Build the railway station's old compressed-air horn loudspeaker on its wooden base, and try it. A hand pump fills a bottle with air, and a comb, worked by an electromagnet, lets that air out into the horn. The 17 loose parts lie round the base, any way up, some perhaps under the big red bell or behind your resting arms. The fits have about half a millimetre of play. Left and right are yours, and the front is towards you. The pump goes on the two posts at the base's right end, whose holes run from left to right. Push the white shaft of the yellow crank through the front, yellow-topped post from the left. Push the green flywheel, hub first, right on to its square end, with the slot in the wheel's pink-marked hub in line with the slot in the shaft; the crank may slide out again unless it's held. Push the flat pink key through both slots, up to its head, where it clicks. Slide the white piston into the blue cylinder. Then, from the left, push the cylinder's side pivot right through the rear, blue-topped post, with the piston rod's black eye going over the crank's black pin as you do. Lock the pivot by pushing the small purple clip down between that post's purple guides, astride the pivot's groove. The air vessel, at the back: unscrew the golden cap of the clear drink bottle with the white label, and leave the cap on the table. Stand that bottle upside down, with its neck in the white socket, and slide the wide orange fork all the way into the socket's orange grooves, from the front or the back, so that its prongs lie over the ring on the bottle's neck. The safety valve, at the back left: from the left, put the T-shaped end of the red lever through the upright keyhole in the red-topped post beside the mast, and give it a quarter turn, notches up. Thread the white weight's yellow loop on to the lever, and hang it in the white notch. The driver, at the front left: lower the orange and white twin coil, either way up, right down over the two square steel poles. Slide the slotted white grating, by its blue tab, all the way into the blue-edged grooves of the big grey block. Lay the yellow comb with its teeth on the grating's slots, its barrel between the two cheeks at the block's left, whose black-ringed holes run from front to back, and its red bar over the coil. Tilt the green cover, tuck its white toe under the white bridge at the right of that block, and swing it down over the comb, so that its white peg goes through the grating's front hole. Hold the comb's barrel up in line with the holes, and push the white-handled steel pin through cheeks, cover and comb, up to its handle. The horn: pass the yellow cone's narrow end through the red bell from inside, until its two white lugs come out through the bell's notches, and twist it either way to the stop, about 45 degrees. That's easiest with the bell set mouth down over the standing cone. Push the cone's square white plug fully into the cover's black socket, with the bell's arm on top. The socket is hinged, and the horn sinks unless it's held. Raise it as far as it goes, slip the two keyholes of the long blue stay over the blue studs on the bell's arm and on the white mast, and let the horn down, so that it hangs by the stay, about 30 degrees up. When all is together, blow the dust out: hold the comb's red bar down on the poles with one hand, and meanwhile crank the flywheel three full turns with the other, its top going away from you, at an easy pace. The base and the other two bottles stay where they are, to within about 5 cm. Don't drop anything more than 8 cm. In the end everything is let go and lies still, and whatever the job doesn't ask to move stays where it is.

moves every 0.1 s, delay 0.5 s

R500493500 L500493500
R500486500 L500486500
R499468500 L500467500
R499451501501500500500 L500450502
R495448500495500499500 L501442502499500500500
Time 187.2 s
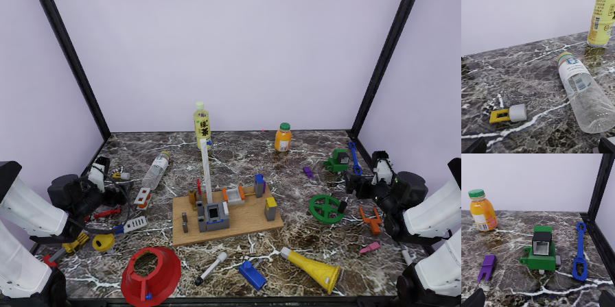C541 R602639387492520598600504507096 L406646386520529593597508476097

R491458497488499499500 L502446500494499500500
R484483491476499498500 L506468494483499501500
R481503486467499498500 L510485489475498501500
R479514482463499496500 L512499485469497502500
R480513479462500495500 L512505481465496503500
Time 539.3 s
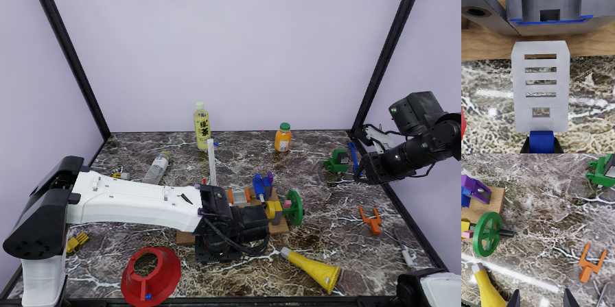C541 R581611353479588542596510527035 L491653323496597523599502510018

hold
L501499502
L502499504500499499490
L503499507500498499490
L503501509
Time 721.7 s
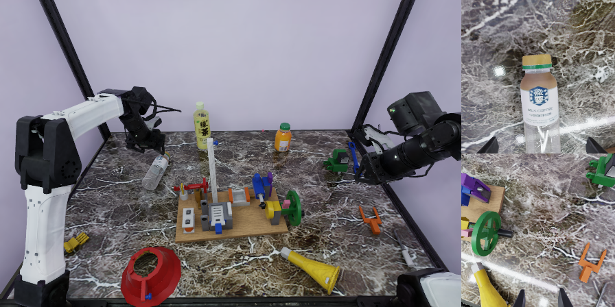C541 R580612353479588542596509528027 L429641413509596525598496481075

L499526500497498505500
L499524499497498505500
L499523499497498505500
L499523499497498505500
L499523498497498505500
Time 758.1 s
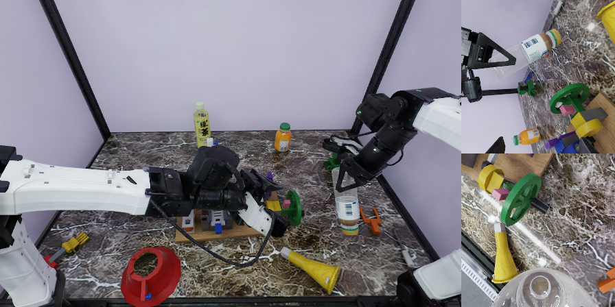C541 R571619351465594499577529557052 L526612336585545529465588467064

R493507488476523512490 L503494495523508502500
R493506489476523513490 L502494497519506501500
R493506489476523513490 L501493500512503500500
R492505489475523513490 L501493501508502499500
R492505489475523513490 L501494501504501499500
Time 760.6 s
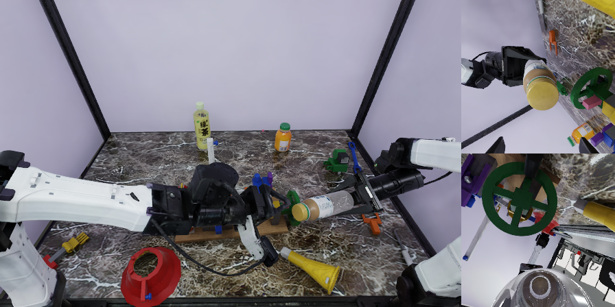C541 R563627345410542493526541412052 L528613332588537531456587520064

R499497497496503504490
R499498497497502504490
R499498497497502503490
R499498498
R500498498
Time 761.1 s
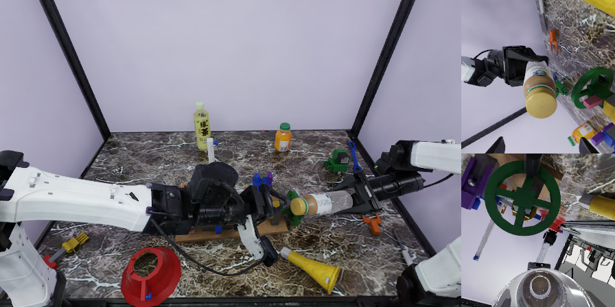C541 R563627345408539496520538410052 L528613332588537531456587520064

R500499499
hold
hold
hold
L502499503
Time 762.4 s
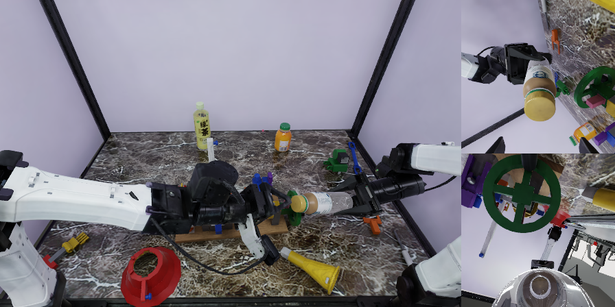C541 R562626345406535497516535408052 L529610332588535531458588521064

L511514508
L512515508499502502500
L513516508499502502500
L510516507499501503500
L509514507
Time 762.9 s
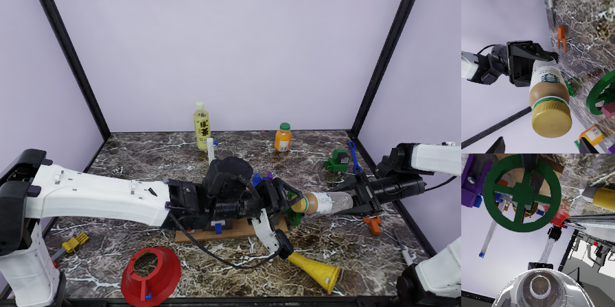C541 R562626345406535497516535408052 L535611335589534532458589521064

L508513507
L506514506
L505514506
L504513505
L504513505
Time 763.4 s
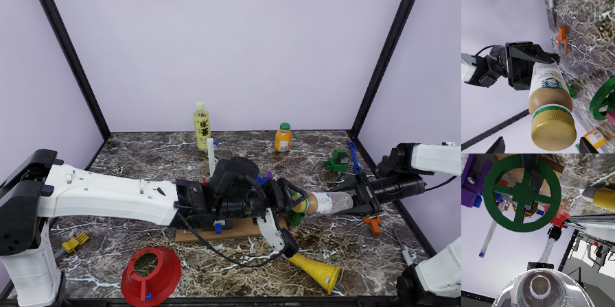C541 R562626345406535497516535408052 L538612336589534531459589521064

L504513505
L503513505
L501511503
L500506501
L500502499
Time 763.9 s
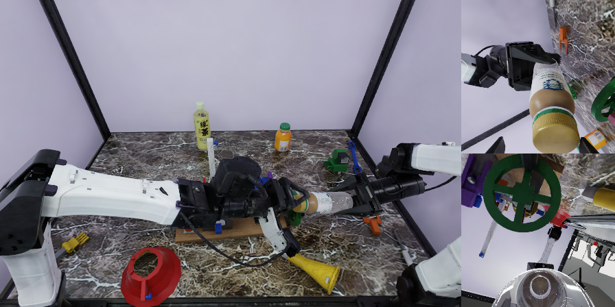C541 R562626345406535497516535408052 L539612336589534531459589521064

hold
hold
hold
L499501496500501500500
L498501494
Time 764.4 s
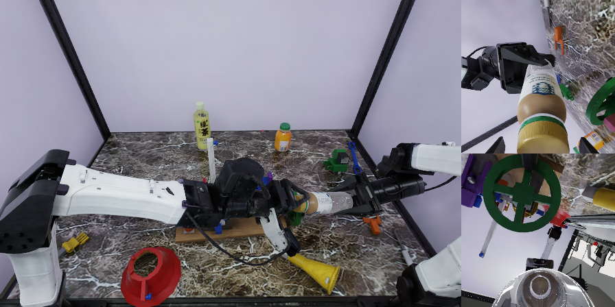C541 R562626345406535497516535408052 L540615338588536531457588520064

L498501492500502500500
L498501492
L498501493
L498501493
L498501494
L498501493
L497501494
L497501495
L497500497
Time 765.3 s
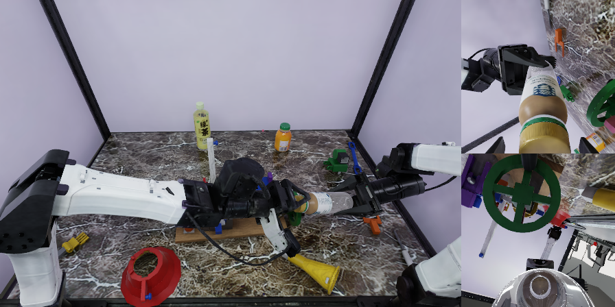C541 R562626345406535497516535408052 L540615337588536530457588521064

L499496497
L500493498
L500492498
L500492498
L500493499
L501495500
hold
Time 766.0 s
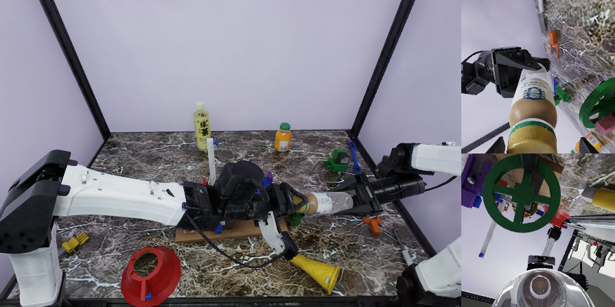C541 R563626345406535497516535408052 L539618337588538529455587520064

hold
hold
L500501500499500501464
L500501500499500501464
L500501500499500501476
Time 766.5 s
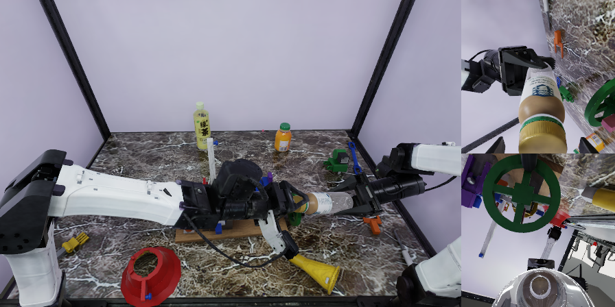C541 R563626345406535497516535408052 L539616336589536529457588521064

L501501500500500500491
L501500500500500500491
L501501500500500500491
hold
hold
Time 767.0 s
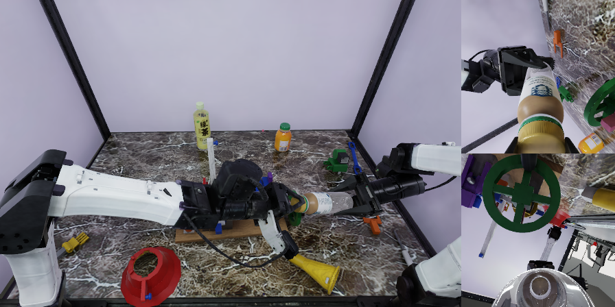C541 R563626345406535497516535408052 L539616336588536529457588521038

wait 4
L501500500490496497490
L501500500480492494490
L501500500461485488490
L501500500446479482490
L501500501435475479490
L501500501429472477490
L501499501426471476490
L501499501425471475490
L501499501425471475490
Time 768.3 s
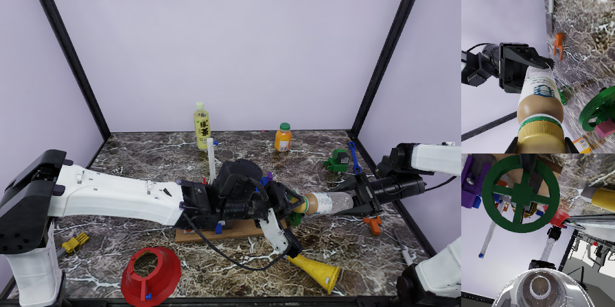C541 R563626344407535497516535408052 L539616336588537529461592502038

L501499501425471475490
L501498501425471475490
L501498501425470475490
L501498502424470475490
R499498500 L501498501424470474490
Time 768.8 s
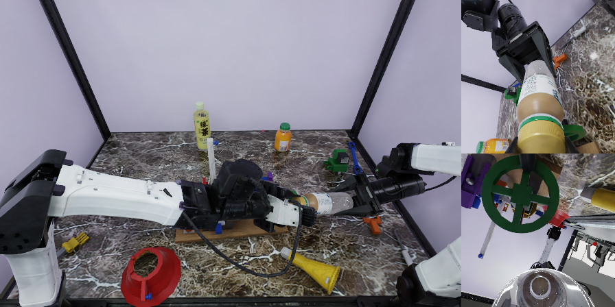C541 R563626344407536497516535408052 L539616336588537529495569428038

R497497499 L502496501424470473490
R497497499 L502496501425470473490
R497497499 L502496501425470473490
R497497498 L502496501425470473490
R497496498 L502496501425470473490
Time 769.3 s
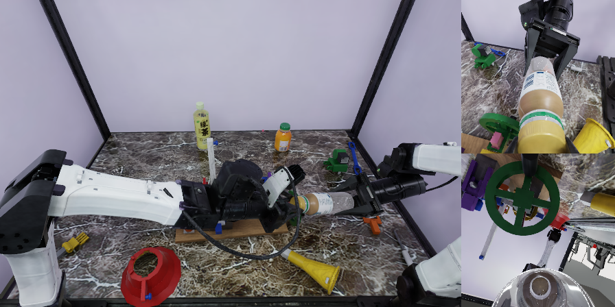C541 R563627345407537498516536408052 L539617336587538530539481410038

R497496497 L502496501425470473490
R497496497 L502496500435474476490
R497496497 L502496500445478479490
R498497498 L499496500463485486490
R499498498 L496496499478491491490
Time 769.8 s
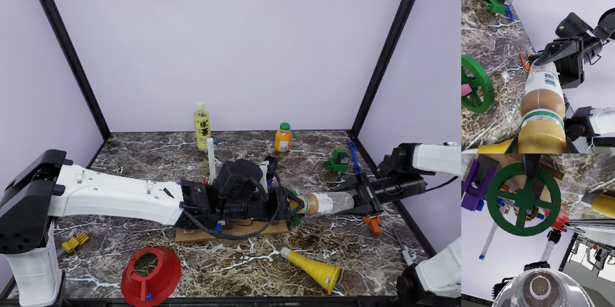C541 R564627345407537499516537408052 L539617336587539530548420465038

R500498499 L496497499488495495490
L493496499494497497490
L491495498497498498490
L491496498
L492497499
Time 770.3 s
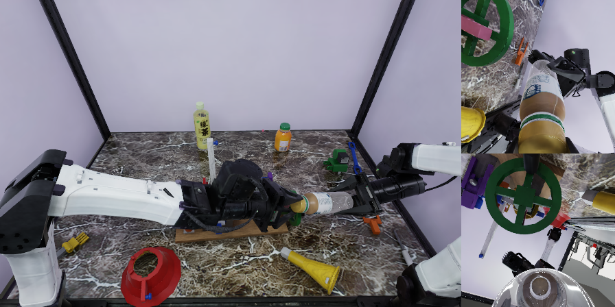C541 R563626345407536498516536408052 L539616336588538529527410534038

L494498500
L494500500
L495499500
L495500500
L497500501
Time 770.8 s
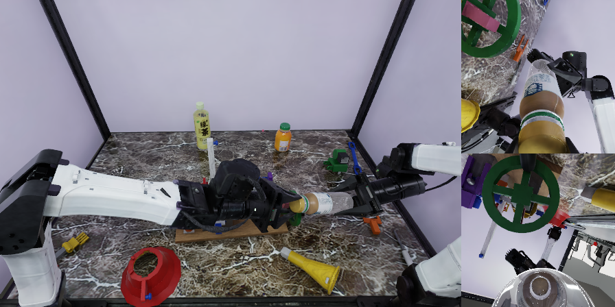C541 R563626344406535497516535408052 L538615336588537529524412541038

L498501501
hold
hold
hold
L497498500
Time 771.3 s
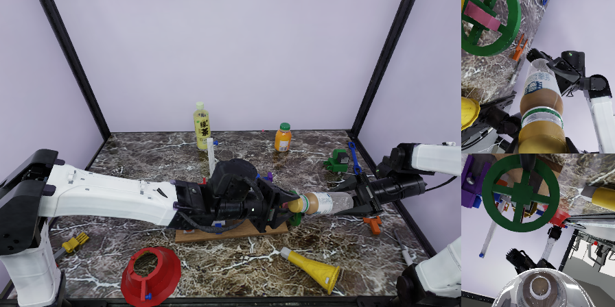C541 R563626344406535497516534407052 L537615335588537529523412542038

L494498499
L495498499
L494497499
L494498499
L495501499
L497501499
hold
L500502500
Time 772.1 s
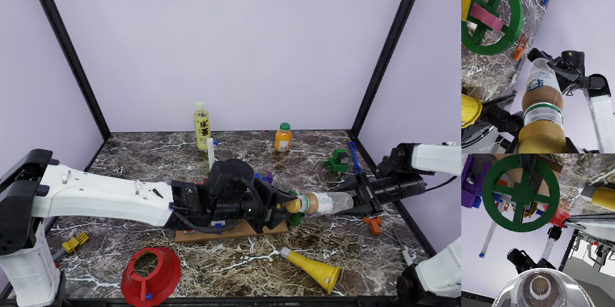C541 R563626344406535497516534407052 L536614335589536529523412542038

L500503501
L500503501
L500503501
L499503501
L500503501
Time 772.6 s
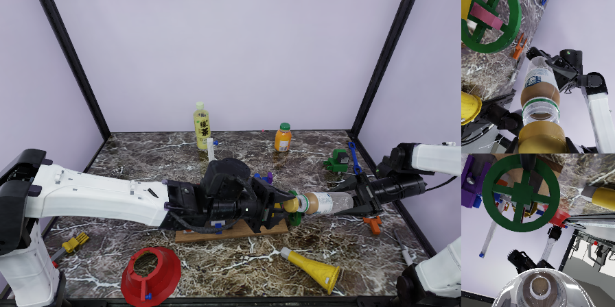C541 R563626345406535497516535408052 L534613334589536529522412542038

L500502501
L500503501
L500502501
L500502500
L500502500
L497501499
L494500498
L483500499499500502490
L472499499499500503490
L461499503498501505490
L457501507498502507490
L458505512498501508490
L458514513498502510490
L458520509497504512490
L456522508497505513490
L455521509497506513490
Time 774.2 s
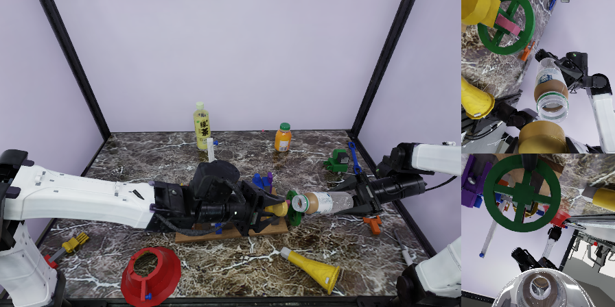C541 R563626345406535497516535408052 L526614333587540529526413543038

L454520508497506513490
L455521507497506513490
L454522506496507513490
L454523505496507513490
L454523505496507513490
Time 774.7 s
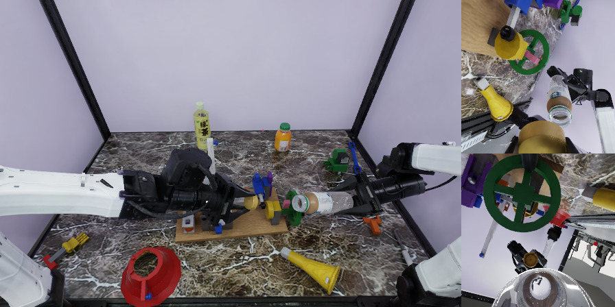C541 R563626345406535497516535408052 L510617339581550530533418547038

L454523504496507513490
L454523503495507513490
L454522503495507513490
L453523502494507513490
L453523501494508513490
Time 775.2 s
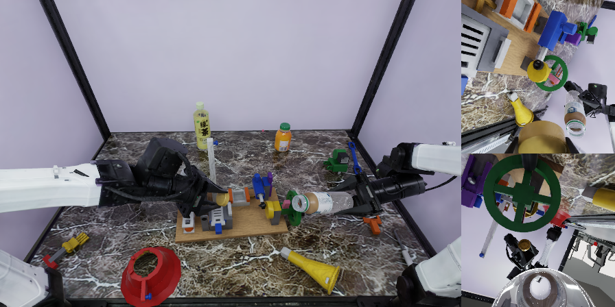C541 R563626345406535497516535408052 L491622346573562527545425549038

L453523501494508513490
L454522500494508512490
L455520500494508512490
L456518501494508511490
L456517501494508511490
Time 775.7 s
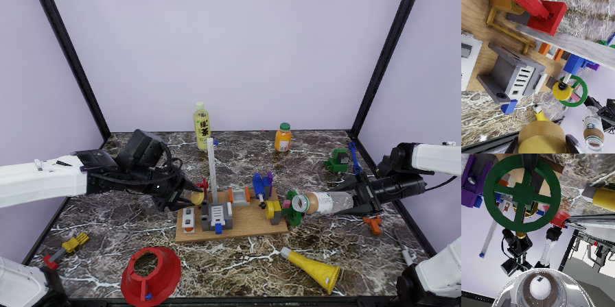C541 R563626345406535497516535408052 L476627351565572525554433551038

L457516503494508510490
L458516504494508510490
L459516506494508510490
L459516506494508510490
L459515506494507510490
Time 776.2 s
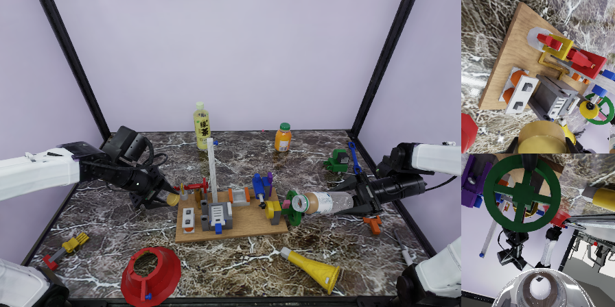C541 R563626345406535497516535408052 L457634355553582520565445553038

L457515506494507510490
L455516507494506511490
L454516507494506511490
L454517507494506511490
L454516507494506511490
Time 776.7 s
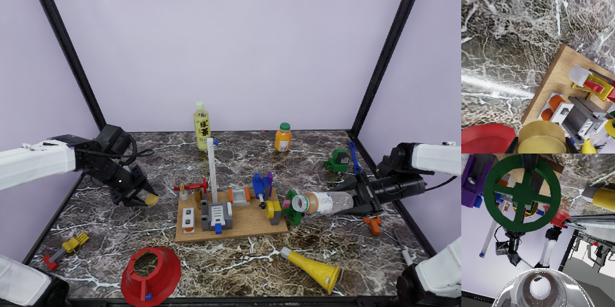C541 R563626345406535497516535408052 L440640359543589515572456553038

L454516507494506512490
L454516508494506512490
L453516508494505512490
L453516507493505511490
L452517507493505511490
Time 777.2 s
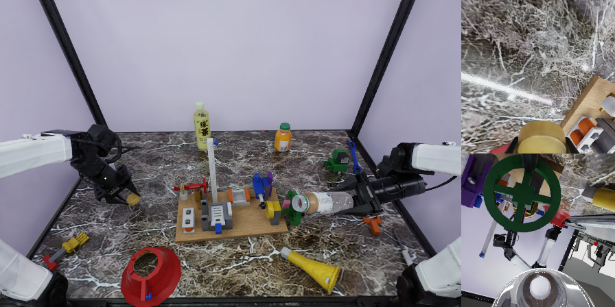C541 R563626345406535497516535408052 L424645363531594511578468553038

L452517507493505511490
L453517507493505511490
L456517506494504510490
L461516505494504509490
L467515503494504508490
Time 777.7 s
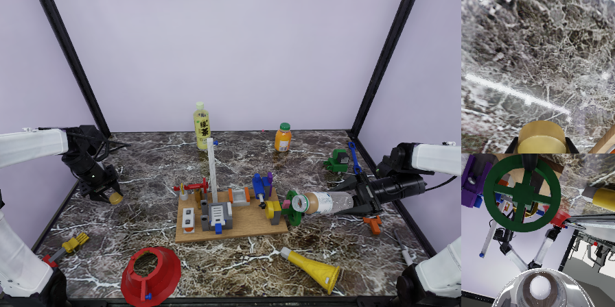C541 R563626345406535497516535408052 L405651369517598507583482553038

L474513504495504506490
L480514504497503504490
L485514503497502503490
L488514502498501502490
L490515501497501502490
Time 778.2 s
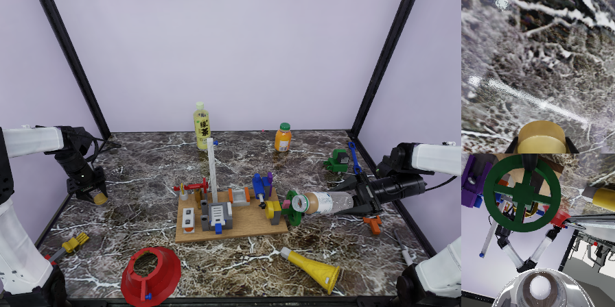C541 R563626345406535497516535408052 L391656372506600502585493551038

L491513500
L493514498497501500490
L494515497497501500490
L495515496497501499490
L496515494496500499490
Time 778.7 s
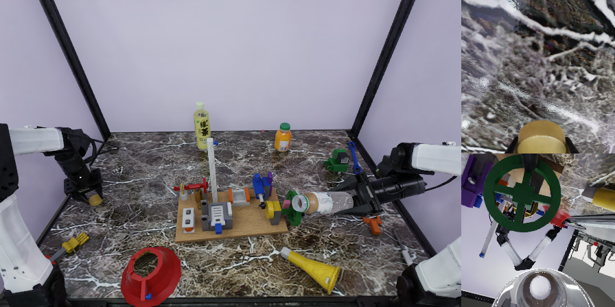C541 R563626345406535497516535408052 L386659374501600501587499550038

L497515492495500499490
L497513492495500499490
L497512492495500499490
L497511492495500499490
L497511492495500499490
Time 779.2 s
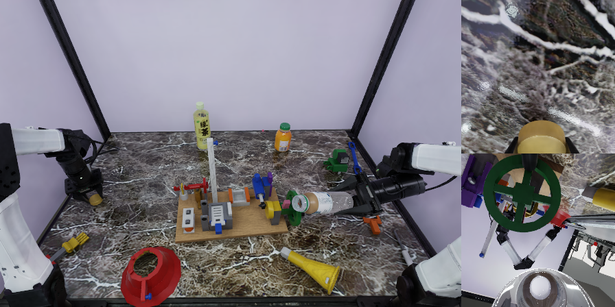C541 R563626345406535497516535408052 L385661375500600502587499549038

L497510492496500499490
L498506494
L500501497
hold
hold
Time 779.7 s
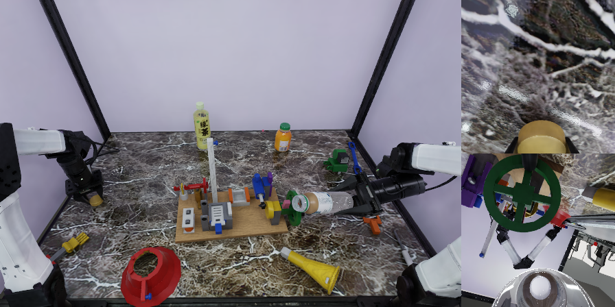C541 R563626345406535497516535408052 L385662375500600501587499549038

L501499499500500500517
L500499499500500500517
L501499499500500500514
L501499500
hold
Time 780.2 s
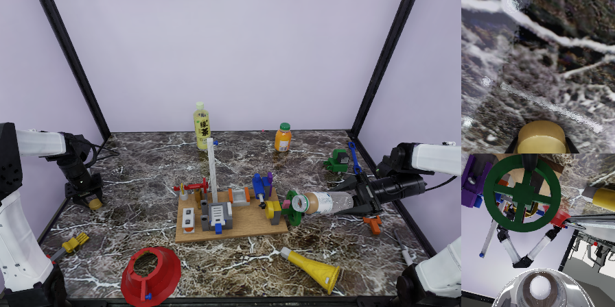C541 R563626345406535497516535408052 L384664374500600499587500549038

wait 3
L500496500
L500494500
L500485501
L500477502
L500471502
L499467505
L499472504
L500479503
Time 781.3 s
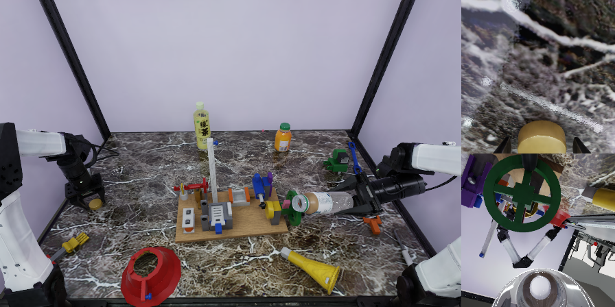C541 R563626345406535497516535408052 L384664373500600498587500549053

L500486502
L500488503
L499488505
L499488506
L499489506
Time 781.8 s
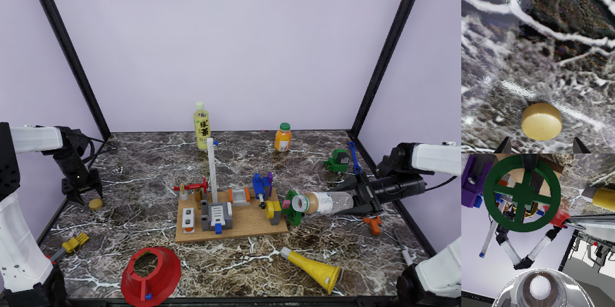C541 R563626345406535497516535408052 L384659373501600498587501549053

L500492504
L500496501
hold
hold
hold
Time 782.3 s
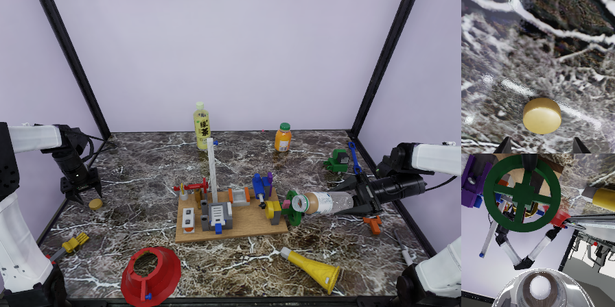C541 R563626345406535497516535408052 L384657373501600498587501549053

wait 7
R494497503503498499490 L506501498502502500500
R490494506505497498490 L511500495504503500500
R480487514510494496490 L523498489508506500500
R472480520515493494490 L532496485513509500500
R475482520514495495490 L531495490513509500500
R474481523514495494490 L533494493516509499500
R474482526514496494490 L533496495517509499500
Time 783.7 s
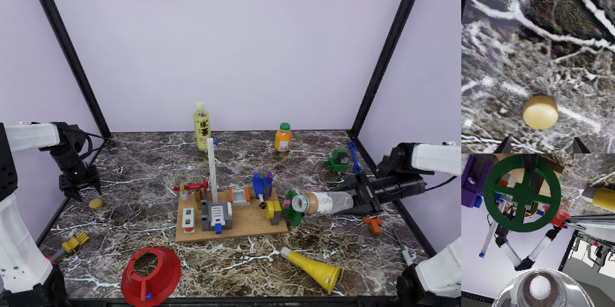C541 R562626345407535497517536408052 L384655373500600499587500549053

R474482527514495494490 L534500492516509499500
R470482527515494494490 L538497492517509498500
R470484529515495493490 L538495495518508498500
R471488528514495493490 L535497495517507498500
R470486529515494493490 L536496493517507498500
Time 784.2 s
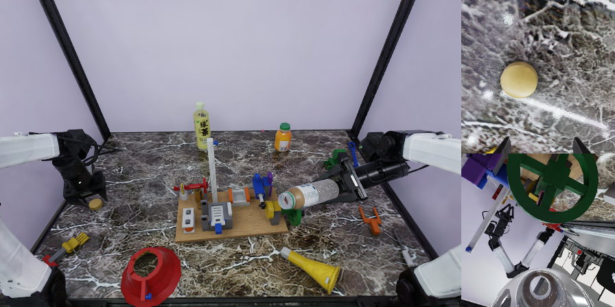C541 R553619349409542493529548417052 L394653366499599511592496539053

R470485530516494493490 L536496493518507498500
R472486528515495493490 L533496494517506499500
R470486527516494493490 L533496494517506499500
R470487526516494492490 L534495494518505498500
R472488525515493493490 L531496494517505498500
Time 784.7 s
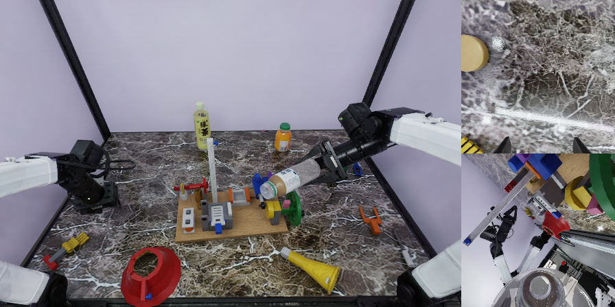C541 R541611356414550492541561432052 L408651359504596528597490522053

R471488525516492492490 L533495493517505498500
R471489525517492491490 L534493494519504498500
R474490523516493492490 L531494496517503498500
R476495519517492492490 L534494494518504498500
R481500516517492491490 L534492495519503497500
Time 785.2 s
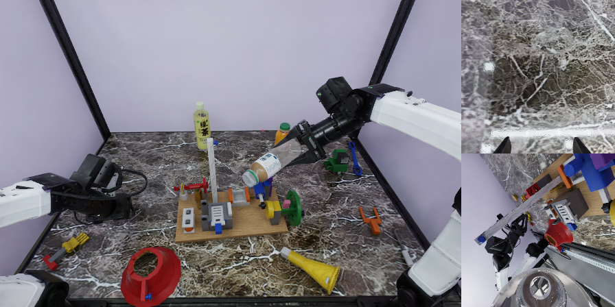C541 R529602365418557494552569449052 L422650353510589544599486505053

R484503515515492492490 L530493496518502497500
R487508512517491491490 L533492494519503497500
R491514509518491491490 L533489496520502496500
R494515507517492492490 L531490497519501496500
R494514508519491492490 L534491494519503495500
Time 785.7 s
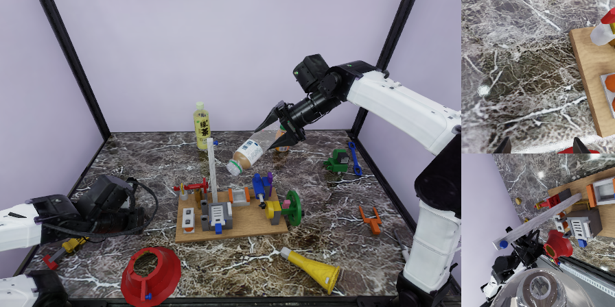C541 R518596373423564498561573469052 L436648346518580557598486488053

R493515509520491492490 L534492494519503496500
R493515509519491493490 L531492495518503496500
R492516509520491494490 L535489493518504495500
R492513511522490494490 L536488492519504494500
R492509512522491496490 L533487493518504494500
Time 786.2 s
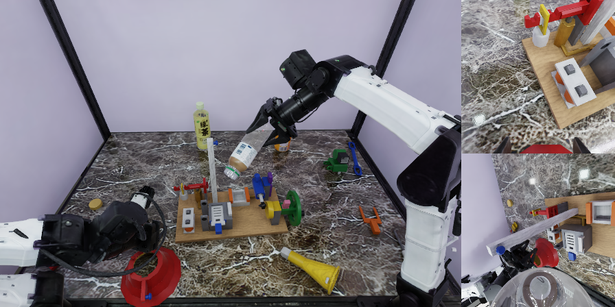C541 R514597374429571501570571489052 L450645340528568568595489471053

R491503511525490496490 L536487490519506495500
R490502511527489496490 L537485490520506495500
R492497510524491497490 L530486493517504495500
R491495511526490497490 L525487494514503495500
R491495512528489497490 L520485498512502494500
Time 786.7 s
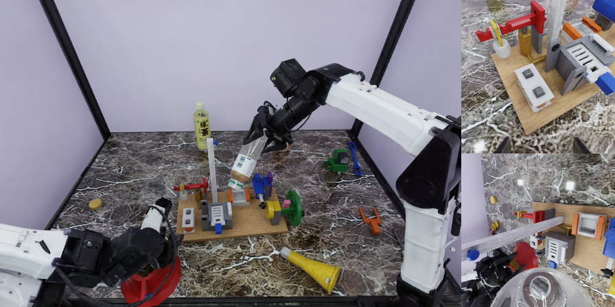C541 R512604374437577504577563508052 L463644335536556575591495459053

R491499511531487496490 L514486500509500494500
R489500511532486495490 L510490500507500495500
R488499513533486495490 L505492501505499496500
R487497515534486496490 L503494502504498496500
R488497516534486496490 L502497501503498498500
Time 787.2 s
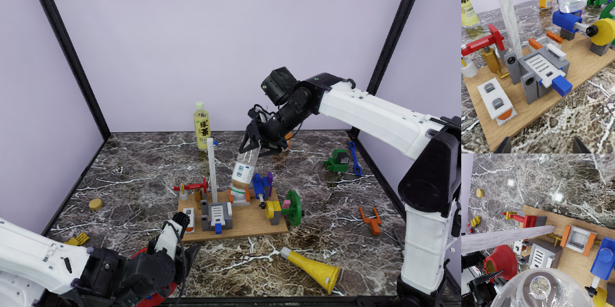C541 R510610374442581511579553530052 L474643330545543578586502449053

R488496515535486496490 L501498501502498498500
R487494516534487497490
R487493516532488498490 L501498501
R489488516525492500490
R491488516520495502490
